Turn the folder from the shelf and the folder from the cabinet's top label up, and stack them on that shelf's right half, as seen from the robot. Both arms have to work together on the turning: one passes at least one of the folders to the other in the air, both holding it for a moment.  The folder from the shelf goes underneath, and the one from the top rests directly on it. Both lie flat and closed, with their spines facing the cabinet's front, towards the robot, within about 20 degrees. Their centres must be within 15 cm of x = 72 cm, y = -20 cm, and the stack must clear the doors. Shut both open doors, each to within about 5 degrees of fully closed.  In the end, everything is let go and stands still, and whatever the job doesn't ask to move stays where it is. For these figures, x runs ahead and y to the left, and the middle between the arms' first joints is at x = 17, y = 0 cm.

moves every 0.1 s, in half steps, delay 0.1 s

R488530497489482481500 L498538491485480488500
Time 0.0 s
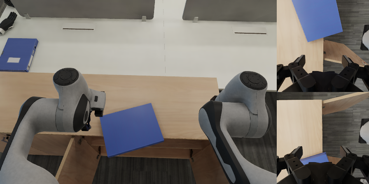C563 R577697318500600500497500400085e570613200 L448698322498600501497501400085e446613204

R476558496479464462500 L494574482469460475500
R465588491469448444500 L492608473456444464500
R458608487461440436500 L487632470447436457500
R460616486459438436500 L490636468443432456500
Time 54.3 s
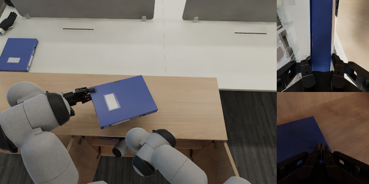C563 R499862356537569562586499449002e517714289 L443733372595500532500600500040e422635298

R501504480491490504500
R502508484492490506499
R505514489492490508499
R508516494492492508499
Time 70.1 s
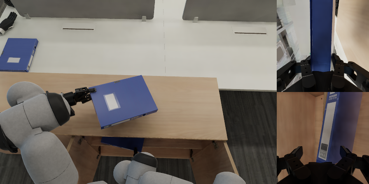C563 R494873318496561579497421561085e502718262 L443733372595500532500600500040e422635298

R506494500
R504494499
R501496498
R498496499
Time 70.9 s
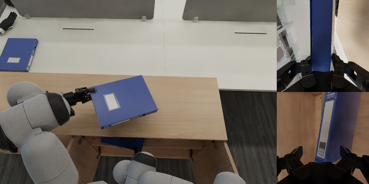C563 R495872318496561579497421561085e501717262 L443733372595500532500600500040e422635298

R501504498
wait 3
R501494498
R501486496
R500490508
R499494520
R498500532498502499500e512500532
R499506545e521506540
R501512552
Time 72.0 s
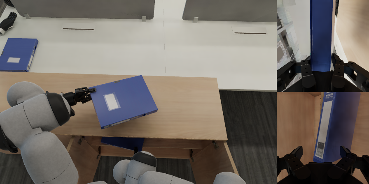C563 R495871320496561579497421561085e501716264 L443733372595500532500600500040e422635298

R499516551
R497520543
R494522530
R494524523e525522529
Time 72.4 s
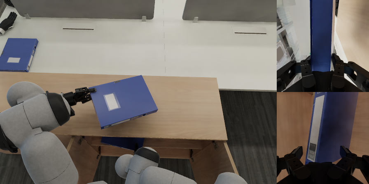C563 R495870326497561579499421561085e503716268 L443733372595500532500600500040e422635298

R494526521e527524530
R498530524
R499530527
R497530526
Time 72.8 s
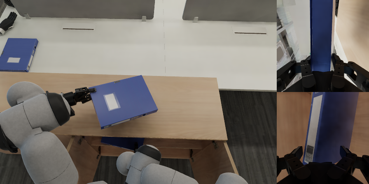C563 R495871328496562579498421561085e505717270 L443733372595500532500600500040e422635298

R497528520
R495526513
R496524509
R496522507
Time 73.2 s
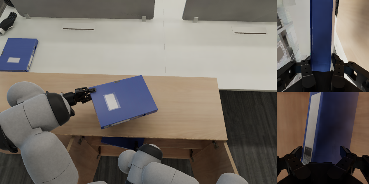C563 R495872329497561579498421561085e506718272 L443733372595500532500600500040e422635298

R496522507
R496522507
R497520505
R498516506
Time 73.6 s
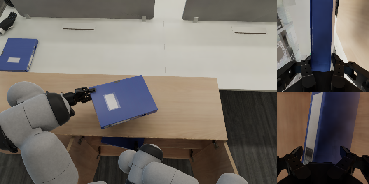C563 R495873330497562579497421562085e506719272 L443733372595500532500600500040e422635298

R499510504
R502506499
R508506492
R511506488
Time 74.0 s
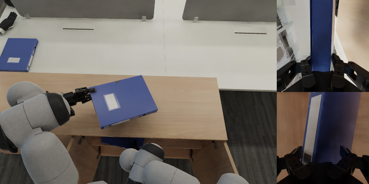C563 R493874332497562579498421562085e508720273 L443733372595500532500600500040e422635298

R513506491
R512504493
R509500496
R507498498
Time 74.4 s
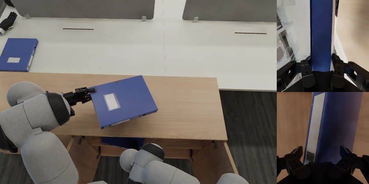C563 R494875330497562578497422562085e508721273 L443733372595500532500600500040e422635298

R502496499
R499494502
R495492503
R493490504
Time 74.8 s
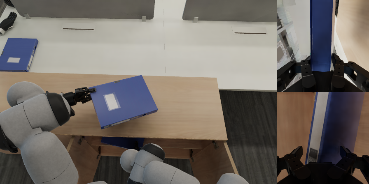C563 R496876330497563578497422563085e508721273 L443733372595500532500600500040e422635298

R490488506
R490488508
R488488507
R488488507
R490488506
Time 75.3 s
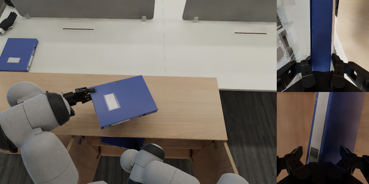C563 R495876330497563578497422562085e508721273 L443733372595500532500600500040e422635298

R493490504
R498494501
R502496501
R504498499
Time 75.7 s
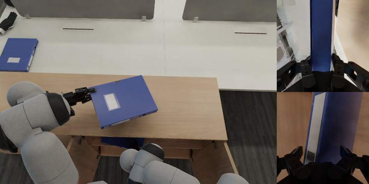C563 R494875330497562578497422562085e508721273 L443733372595500532500600500040e422635298

R506498500
R504498499
hold
hold
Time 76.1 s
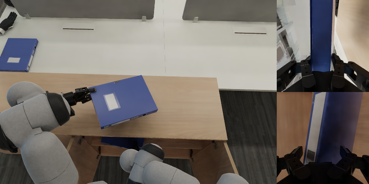C563 R494875330497562578497422562085e508720273 L443733372595500532500600500040e422635298

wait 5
R500498500
R497494503
R495492505502500501500
R492488506
R495492505
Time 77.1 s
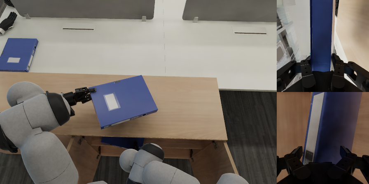C563 R494873331497562579497421562085e507720273 L443733372595500532500600500040e422635298

R498494501e502494509
R500498500500500500460e504496509
R502500499500500500460
R501500498500500500460
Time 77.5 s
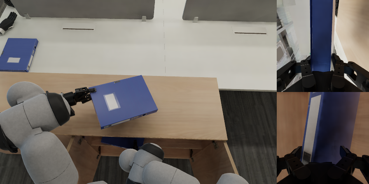C563 R494873331497561579497421561069e507719273 L443733372595500532500600500040e422635298

R498500499500500500460
R497504495498500499460
R500514485492500498460
R502518484490500497460
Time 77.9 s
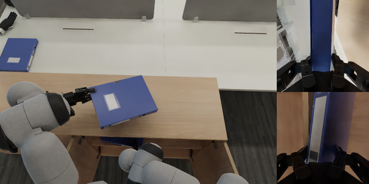C563 R493870333496558582498418558056e507718273 L443733372595500532500600500040e422635298

R502520484490500497460
R502520484490500497490
R503520482490500497490
R503520482490500497490
R503520482490500497490
R505502483499500498490
R505484483509500498490
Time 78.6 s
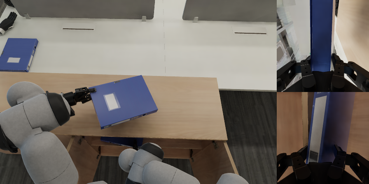C563 R493870333496557582498418557055e506718273 L443733372595500532500600500040e422635298

R505468481515500498490
R506460477519500499460
R508452469519500497460
R512434476528502497460
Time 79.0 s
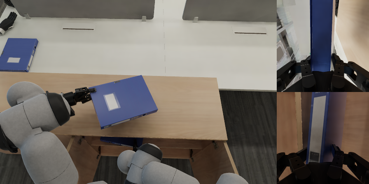C563 R493865332496549587498413549046e504716270 L443733372595500532500600500040e422635298

R517412482535506499460e470466465
R522394485539510500460e470460465
R528380487541514500460
R533376484541514500460
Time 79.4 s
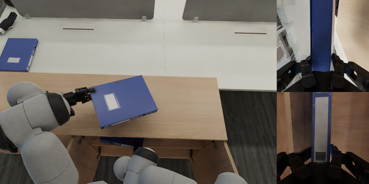C563 R495852330498532595499405532039e500712265 L443733372595500532500600500040e422635298

R524412486527510499462
R517444492516506500462
R511472497508504500464
R511480505508506502464
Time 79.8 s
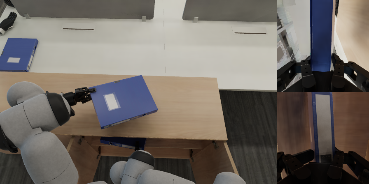C563 R497843327500524597498403524037e498708262 L443733372595500532500600500040e422635298

R508482508508506502464
R506484508508506502490
R502486507505504503490
R499492504
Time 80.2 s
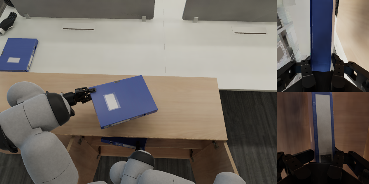C563 R499841328503521598499402521037e498708262 L443733372595500532500600500040e422635298

R498496501
hold
hold
hold
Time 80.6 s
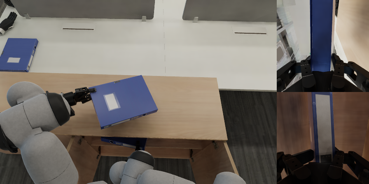C563 R498840328503521598500402521037e498707262 L443733372595500532500600500040e422635298

hold
hold
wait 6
R547504516504518493490
R594506535509538488490
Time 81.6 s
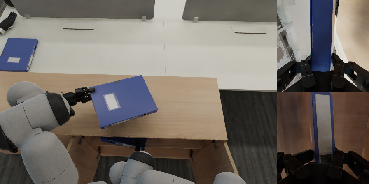C563 R499840329505520598501402520037e498708263 L443733372595500532500600500040e422635298

R631496538508558477490
R646490536502570469490
R637470513489578464490
R622450490477582461490
